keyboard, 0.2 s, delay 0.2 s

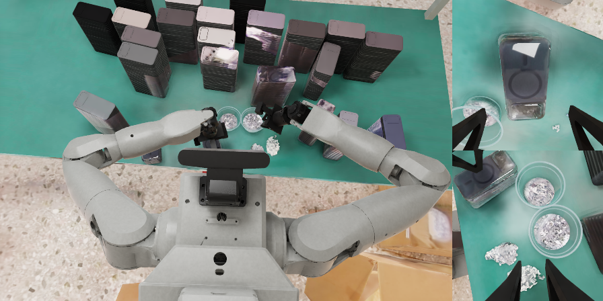R 167 1254 518, -50 85 17, 32 -1 95, 26. L -51 1309 467, -1 100 -1, -97 -1 -25, 89. Camera 1428, 1 95 30, 100 -1 0

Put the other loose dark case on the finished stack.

R> s1 z2 L> d2 f22 w8
